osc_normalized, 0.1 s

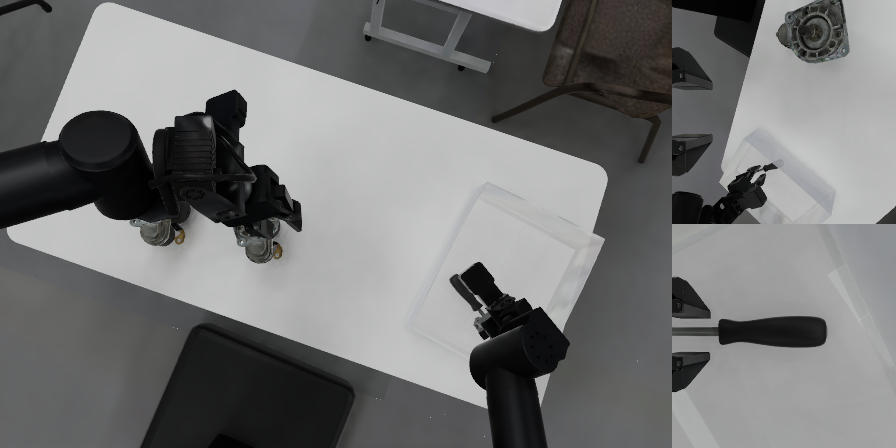R 469 -418 26, 0 0 -100, 86 -52 0, 29. L 474 7 380, -13 -44 -89, 53 -79 32, 40. Camera 430 -98 1156, 9 4 -99, 36 -93 0

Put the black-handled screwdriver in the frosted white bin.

[-0.004, 0.002, 0.077, 0.000, 0.000, 0.000, 0.44, 0.000, 0.000, 0.000, 0.000, 0.000, 0.000, 0.24]
